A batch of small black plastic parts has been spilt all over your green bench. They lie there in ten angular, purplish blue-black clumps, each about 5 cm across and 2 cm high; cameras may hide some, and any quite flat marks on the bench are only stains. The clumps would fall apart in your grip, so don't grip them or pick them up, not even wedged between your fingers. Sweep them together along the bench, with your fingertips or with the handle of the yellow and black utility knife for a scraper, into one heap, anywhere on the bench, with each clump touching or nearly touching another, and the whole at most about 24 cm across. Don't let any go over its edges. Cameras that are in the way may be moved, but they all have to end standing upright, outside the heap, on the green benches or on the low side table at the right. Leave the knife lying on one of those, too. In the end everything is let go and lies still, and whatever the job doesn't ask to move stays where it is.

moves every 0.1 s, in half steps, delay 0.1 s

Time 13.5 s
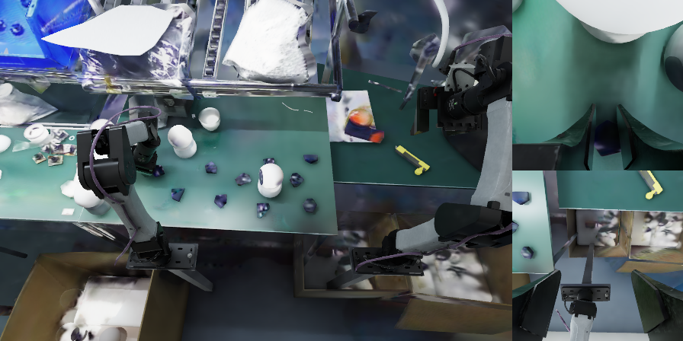C561 R618642360499590544600503495087 L398719372441581494501508600026

L567482514507506497500
L569484513508508496500
L569484513509508494500
L573484511509510491500
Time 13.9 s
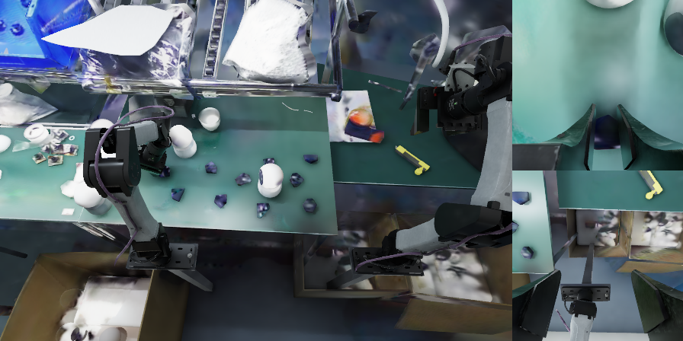C561 R618642360499590544600503495087 L406719373441580497506508600026

L576484508508510489500
L577484506508512489500
L579484503507512487500
L580484502507512487500
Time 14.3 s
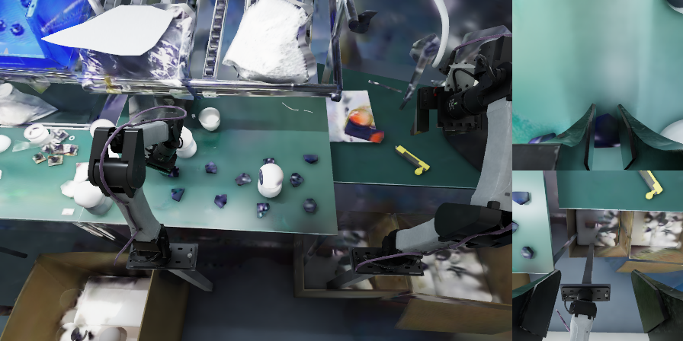C561 R618642360499590544600503495087 L415719374442581501513508599026

L580484499507512487500
L580484496505512486500
L581484494505512486500
L579484493505510486500
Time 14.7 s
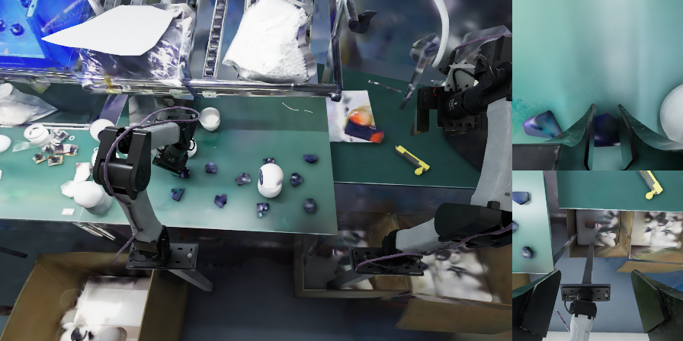C561 R618642360499590544600503495087 L425719373445583505521508597026

L580484492505510486500
L580484489505510486500
L581484490503512485500
L581484487503512485500
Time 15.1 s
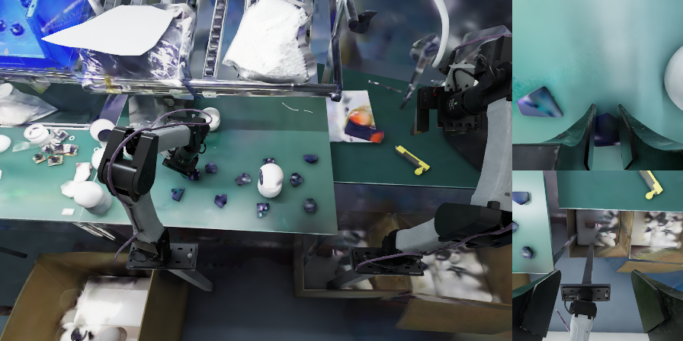C561 R618642360499590544600503495087 L434719371447584509528508596026

L581484487503512485500
L584484487503512485500
L578484488503510485500
L574484490503510485500
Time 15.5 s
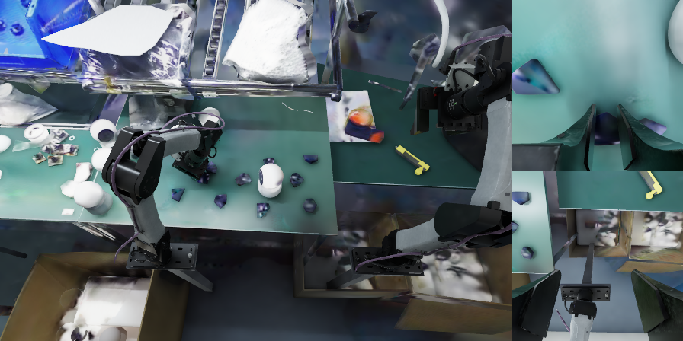C561 R618642360499590544600503495087 L443719369450586512536507593026

L562484493502506487500
L557484497502506487500
L536484504504502488511
L519482511504500491511
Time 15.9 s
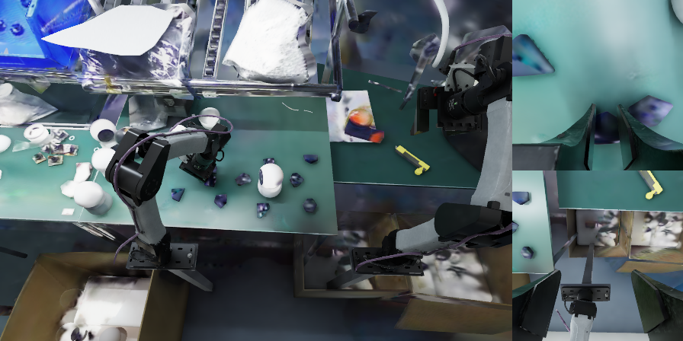C561 R618642360499590544600503495087 L449719367453587514540508591028

L511464513504496491507
L512444514508492489500
L486424499509478491500
L461408486509466491500
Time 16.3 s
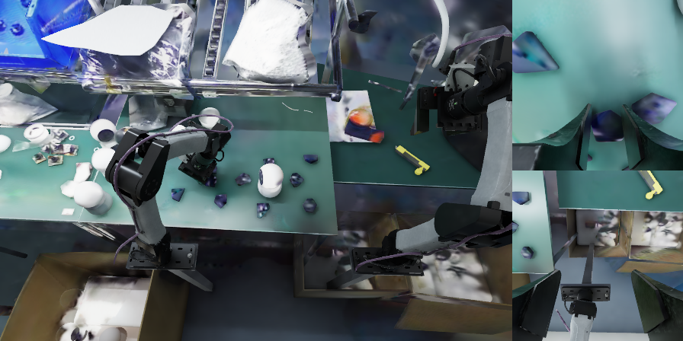C561 R618642360499590544600503495087 L449717366453587512540509591036

L440422471510462493489
L431444462507464493489
L428468453504466495493
L427482447500468497500
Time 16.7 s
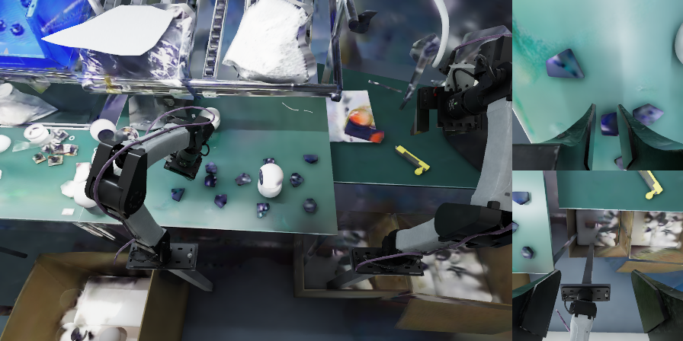C561 R618642360499590544600503495087 L439708362453588507523505597026

L428484453502468497500
L428484456505470496500
L429490458505470496500
L437496461505472496500
